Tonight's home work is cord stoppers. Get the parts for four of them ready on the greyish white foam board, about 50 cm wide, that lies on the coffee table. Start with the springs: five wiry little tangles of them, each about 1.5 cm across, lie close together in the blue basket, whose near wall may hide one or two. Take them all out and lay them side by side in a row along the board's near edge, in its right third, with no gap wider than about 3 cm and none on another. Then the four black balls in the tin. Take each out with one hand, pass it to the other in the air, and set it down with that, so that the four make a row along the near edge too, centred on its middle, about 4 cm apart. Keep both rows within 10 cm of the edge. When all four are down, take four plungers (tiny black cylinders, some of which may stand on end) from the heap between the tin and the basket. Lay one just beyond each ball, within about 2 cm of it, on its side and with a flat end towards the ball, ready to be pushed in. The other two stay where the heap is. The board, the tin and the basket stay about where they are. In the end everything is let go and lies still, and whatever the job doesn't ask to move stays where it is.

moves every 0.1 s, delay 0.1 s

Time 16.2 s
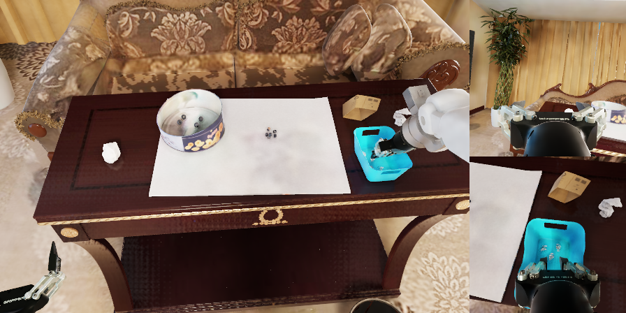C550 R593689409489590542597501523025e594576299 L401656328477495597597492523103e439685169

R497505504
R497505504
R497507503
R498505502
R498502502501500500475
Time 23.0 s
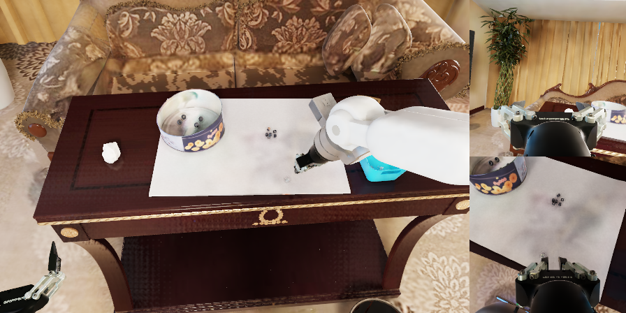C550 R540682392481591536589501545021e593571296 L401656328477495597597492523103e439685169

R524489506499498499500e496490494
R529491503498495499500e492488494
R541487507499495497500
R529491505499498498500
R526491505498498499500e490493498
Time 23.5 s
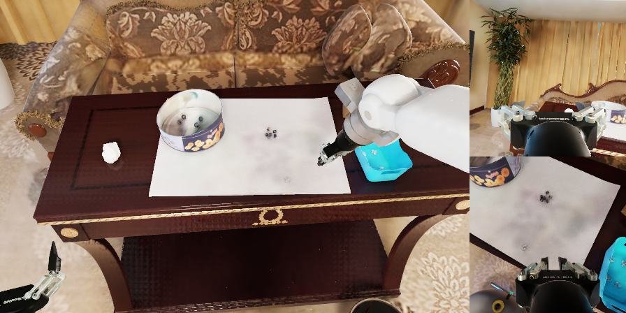C550 R553677394481593531586500552021e594568293 L401656328477495597597492523103e439685169

R531490504498495498500e489494500
R541487508499495497500
R528490506
R526493506499498499500
R531494503497495498500e489502506
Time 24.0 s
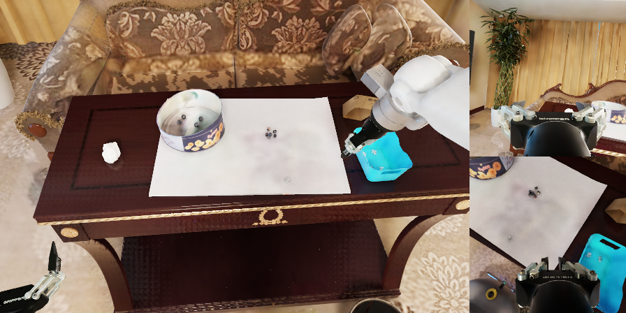C550 R567673396481594526581500558021e592567293 L401656328477495597597492523103e439685169

R540492506497496498500e488503508
R530494505499498497500
R528497506499497498500
R531499504497494498500
R541499507498495497500e502519513
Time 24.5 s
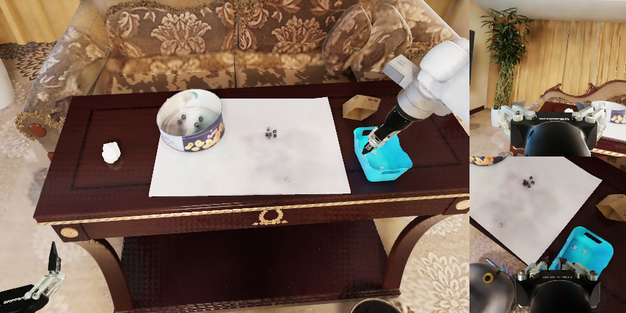C550 R581670398481596519576502566021e590570296 L401656328477495597597492523103e439685169

R527498506499498498500
R514513505
R505524504
R504528502499499500500
R503522502
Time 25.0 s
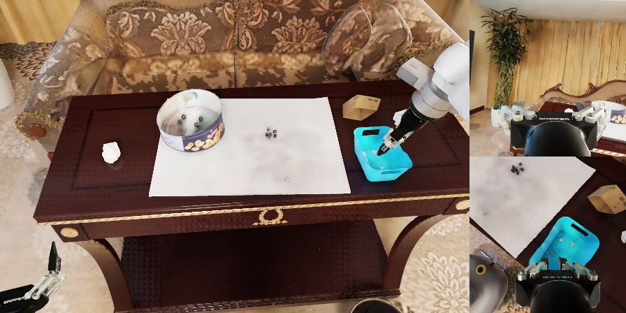C550 R590676401483597517573501568021e590577301 L401656328477495597597492523103e439685169

R502514502
R501511502
R500510502
R499510502
R499508501
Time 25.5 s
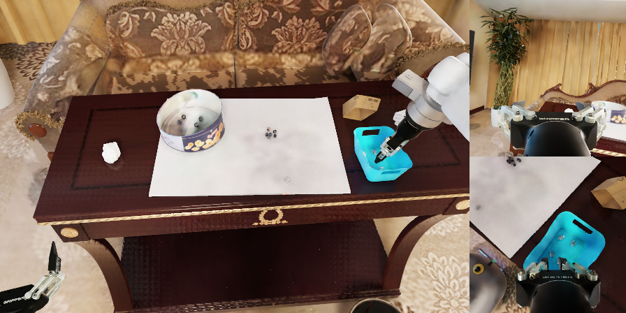C550 R591683401483597517573501568021e591581303 L401656328477495597597492523103e439685169

R499507502
R499507502
R500508501
R500505501
R500502501
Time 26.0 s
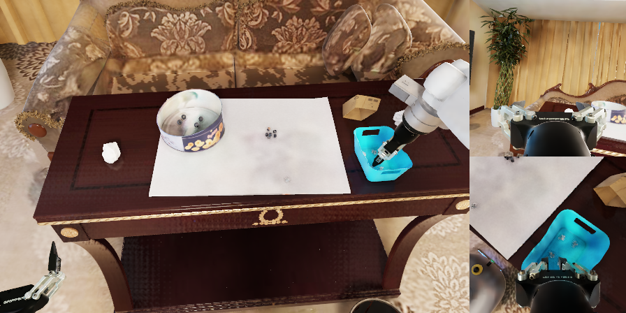C550 R591687402483597517573501568021e591583304 L401656328477495597597492523103e439685169

hold
hold
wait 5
R499504501
R499507502
R498509502
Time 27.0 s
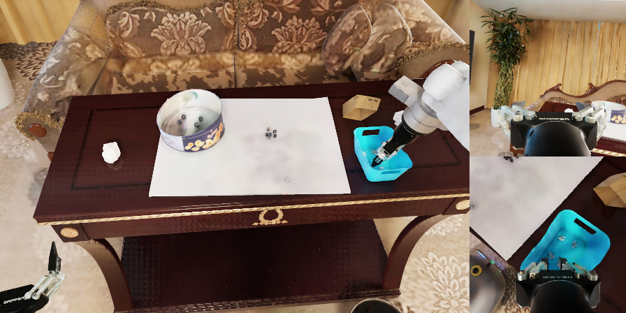C550 R590688402483597517573501568021e591583304 L401656328477495597597492523103e439685169

R499506502
R499505501
R498506501
R498508501
R498505500
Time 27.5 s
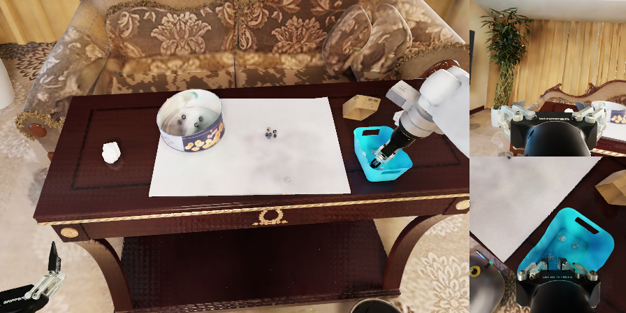C550 R590691403483597517573501568021e591585305 L401656328477495597597492523103e439685169

R499502500500500500480
R499500500500500500480
R499500500500500500488
R499500500500500500489
R499500500500500500489
